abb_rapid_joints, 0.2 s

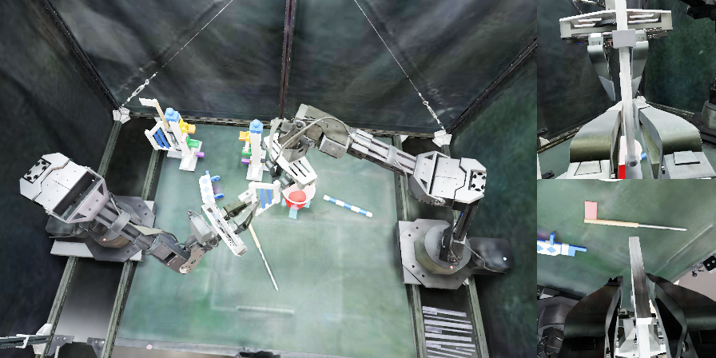R joints -17 19 -32 16 95 125, 84 4 260, -23 15 -96, -76 -64 9, 22. L joints -24 8 44 -62 -87 30, 34 57 271, 65 -72 25, -75 -65 8, 8. Camera -229 14 984, 42 2 -91, 8 -100 1
T_ROB_R: MoveAbsJ [-17.3,18.8,-31.6,15.8,94.9,125.0], vmax, fine, tool0;
T_ROB_R: g_MoveTo 21.7;
T_ROB_L: MoveAbsJ [-24.4,7.8,43.8,-61.8,-87.3,30.2], vmax, fine, tool0;
T_ROB_L: g_MoveTo 7.8;

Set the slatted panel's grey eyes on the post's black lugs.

T_ROB_R: MoveAbsJ [-16.3,18.6,-29.8,15.6,93.3,124.6], vmax, fine, tool0;
T_ROB_R: g_MoveTo 21.9;
T_ROB_L: g_MoveTo 0.0;
